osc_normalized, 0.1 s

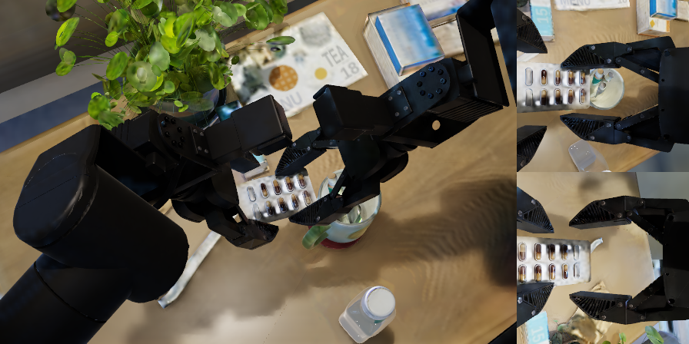R 371 -94 182, 15 63 -77, 97 -24 0, 59. L 377 -56 185, -12 -49 -86, -97 24 0, 84. Camera 161 68 882, 33 -18 -92, -48 -88 0

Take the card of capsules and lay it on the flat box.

[0.000, 0.000, 0.000, 0.000, 0.000, 0.000, 0.06, -0.001, 0.001, 0.005, 0.003, 0.001, -0.002, -0.60]
